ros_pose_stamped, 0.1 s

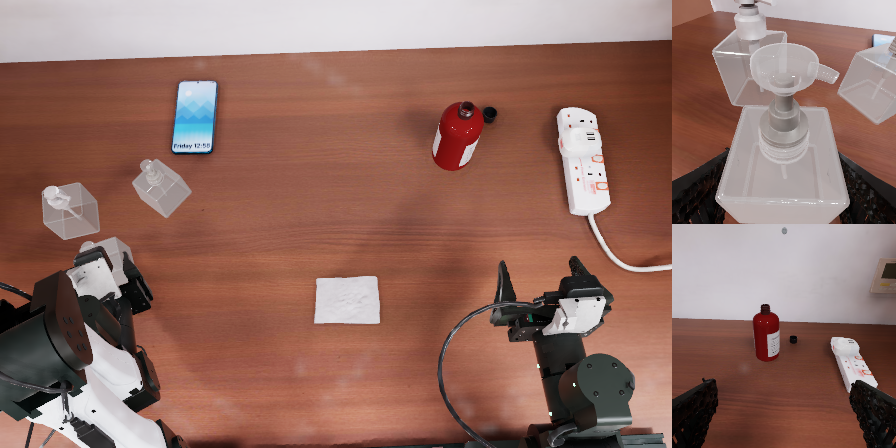R 242 -244 186, 100 3 -8, 3 -100 2, 88. L 313 391 43, 87 32 -37, 34 -94 -1, 60. Camera 12 24 899, 39 0 -92, -3 -100 -1
right_pose: {position: {x: 0.2415, y: -0.2438, z: 0.1864}, orientation: {x: -0.736, y: -0.016, z: -0.677, w: 0.004}}
right_gripper: {position: 0.0880}
left_pose: {position: {x: 0.3133, y: 0.3914, z: 0.0426}, orientation: {x: -0.815, y: -0.139, z: -0.553, w: 0.102}}
left_gripper: {position: 0.0601}

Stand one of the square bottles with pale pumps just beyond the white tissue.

right_pose: {position: {x: 0.2415, y: -0.2438, z: 0.1865}, orientation: {x: -0.736, y: -0.016, z: -0.677, w: 0.004}}
left_pose: {position: {x: 0.3112, y: 0.3893, z: 0.0400}, orientation: {x: -0.817, y: -0.148, z: -0.549, w: 0.099}}
left_gripper: {position: 0.0457}
